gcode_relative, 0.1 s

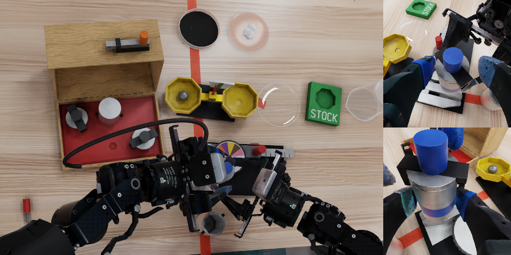R 231 -1 99, 49 81 -31, 86 -51 0, 40. L 226 0 148, 15 -90 -42, -99 -17 1, 49. Camera 152 207 873, 20 -20 -96, -4 -98 20

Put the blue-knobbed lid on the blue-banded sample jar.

T1 G91 G1 X0.0 Y0.0 Z0.0 A0.0 B0.0 C0.0 S0.0
T2 G91 G1 X-2.0 Y2.8 Z8.9 A0.0 B0.2 C-0.1 S50.0
